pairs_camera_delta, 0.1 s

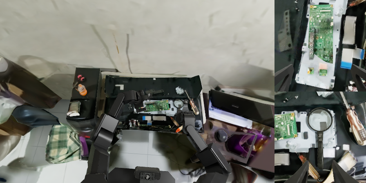R 302 149 1228, 3 -6 100, 100 4 -3, 39. L 48 81 1251, 49 29 82, 14 91 -40, 96. Camera 1254, 1 -46 -89

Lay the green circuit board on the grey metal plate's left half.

R: grip=+1 | L: position x=+1 y=+3 z=+2 rotation rx=-0.5 ry=+0.5 rz=-0.4 grip=+1
